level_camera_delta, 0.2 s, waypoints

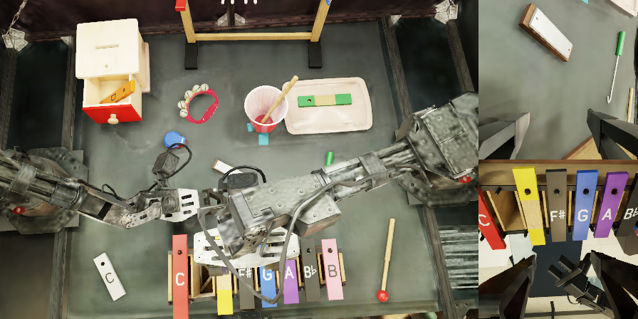R 3 620 -1, 1 97 -26, 100 1 6, 60. L -64 807 133, 72 67 21, 68 -73 0, 59. Camera 854, -1 96 28, 100 1 0

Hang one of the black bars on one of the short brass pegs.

R500508498504500500493 L500500500500500500500
